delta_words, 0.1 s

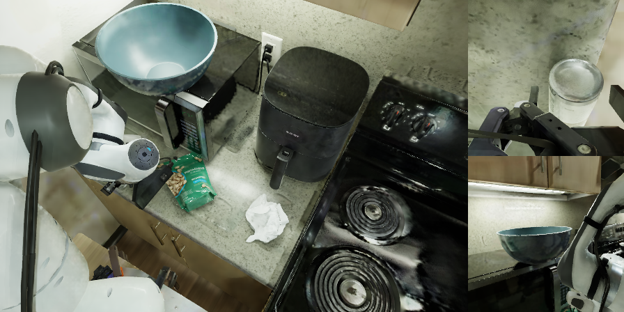R -357 865 479, -48 83 29, -53 -1 -85, 76. Camera 900, 0 84 54, 100 0 0

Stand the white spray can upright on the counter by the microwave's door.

R left 4 down 9 near 1 tipnear 3 cw 1 tipright 4 close 1
